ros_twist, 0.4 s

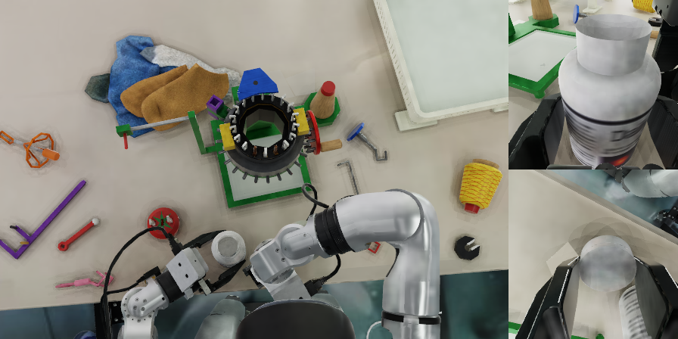R 158 9 31, 0 -1 -100, -51 86 -1, 38. L 193 76 45, 51 -83 -21, -85 -52 0, 56. Camera 90 39 927, 26 -1 -96, -4 -100 0

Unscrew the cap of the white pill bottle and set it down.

right_twist: {linear: {x: 0.000, y: 0.000, z: -0.025}, angular: {x: 0.00, y: 0.00, z: 0.00}}
right_gripper: {position: 0.000}
left_twist: {linear: {x: 0.000, y: 0.000, z: 0.000}, angular: {x: 0.00, y: 0.00, z: 0.00}}
left_gripper: {position: 0.016}
